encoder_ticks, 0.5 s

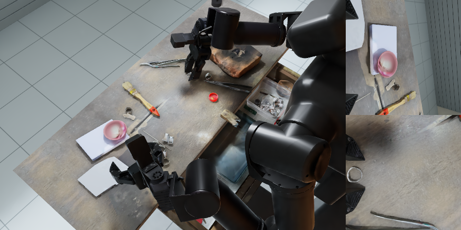R joints -45 -24 52 -96 20 82 68, 492 -116 13, 13 21 -97, 85 -53 0, 42. L joints 19 7 30 -152 -15 69 -57, 373 337 145, 78 -22 -58, -26 -96 1, 103. Camera -15 588 1026, 36 -42 -83, -76 -65 0
1534,1773,2638,955,2277,2986,2824,42,2269,2128,2385,316,1878,2828,1398,103

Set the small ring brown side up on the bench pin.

1533,1775,2638,959,2277,2986,2824,12,2269,2128,2385,316,1878,2828,1398,103
